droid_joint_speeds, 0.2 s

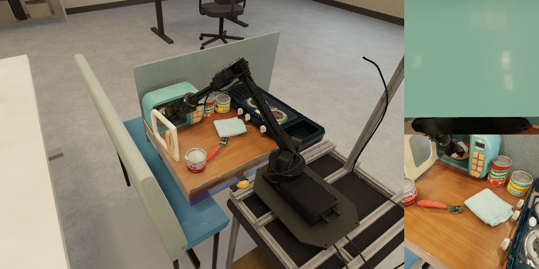R joints 25 39 1 -70 15 -92, 467 165 50, 70 2 -72, 3 -100 0, 37. Camera -306 438 664, 66 -37 -66, -49 -87 0

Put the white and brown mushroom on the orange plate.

[0.02, -0.01, 0.02, -0.03, 0.01, 0.03, 0.25]
